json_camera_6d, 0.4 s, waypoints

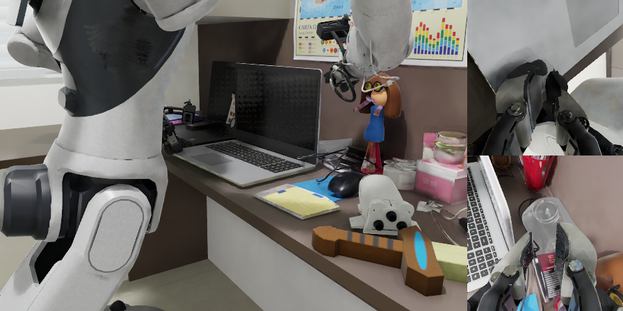R 251 -181 1030, -12 11 99, 97 -21 14, 20. L -164 -19 1212, 57 77 -29, 19 -46 -87, 0. Camera 337, 0 -96 -27
{"right": {"position": [0.251, -0.181, 1.030], "rotation": [-0.222, -0.972, 0.082, 0.968, -0.209, 0.141], "gripper": 0.020}, "left": {"position": [-0.164, -0.019, 1.212], "rotation": [0.802, -0.440, 0.404, 0.185, -0.461, -0.868], "gripper": 0.000}}

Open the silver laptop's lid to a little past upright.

{"right": {"position": [0.216, -0.184, 1.001], "rotation": [-0.144, -0.984, 0.105, 0.989, -0.141, 0.036], "gripper": 0.000}, "left": {"position": [-0.165, -0.017, 1.216], "rotation": [0.802, -0.437, 0.407, 0.195, -0.452, -0.871], "gripper": 0.000}}
